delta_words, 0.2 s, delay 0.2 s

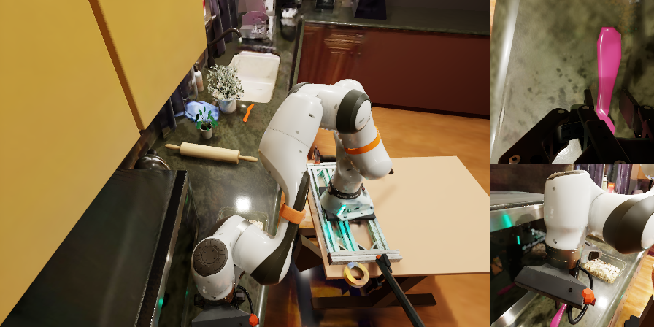R -68 826 212, 0 100 0, -100 0 -8, 33. Camera 841, 0 73 69, 100 0 0

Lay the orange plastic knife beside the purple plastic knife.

R right 2 up 14 away 4 tipright 1 open 7
